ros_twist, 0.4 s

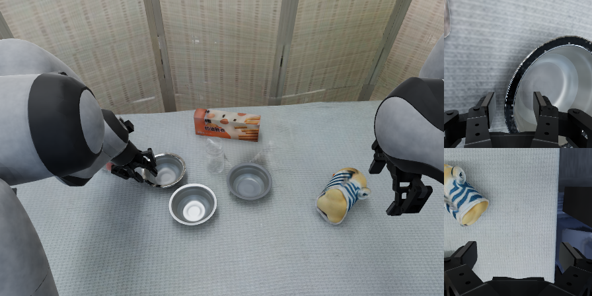R 330 -251 306, 0 1 -100, -100 -1 0, 85. L 581 284 36, 6 -35 -93, 20 -91 36, 41. Camera 7 49 794, 67 0 -75, -1 -100 -1

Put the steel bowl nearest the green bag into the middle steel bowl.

right_twist: {linear: {x: 0.000, y: 0.000, z: 0.000}, angular: {x: 0.00, y: 0.00, z: 0.00}}
right_gripper: {position: 0.085}
left_twist: {linear: {x: 0.000, y: -0.001, z: 0.001}, angular: {x: 0.00, y: 0.00, z: 0.00}}
left_gripper: {position: 0.041}
